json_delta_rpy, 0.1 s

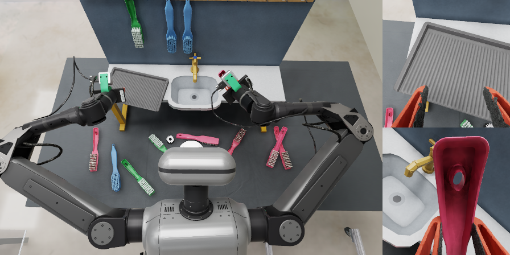R 495 -137 437, 83 30 -47, 51 -74 43, 26. L 492 300 392, 77 -3 -64, 1 -100 7, 52. Camera -17 24 1172, 41 -2 -91, -2 -100 1

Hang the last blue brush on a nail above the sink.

{"right": {"position": {"x": 13.0, "y": 8.2, "z": 19.4}, "rotation": {"roll": 4.4, "pitch": -1.6, "yaw": -3.8}, "grip": 0.00}, "left": {"position": {"x": -12.2, "y": 8.1, "z": -22.0}, "rotation": {"roll": -0.3, "pitch": 4.3, "yaw": 0.4}}}
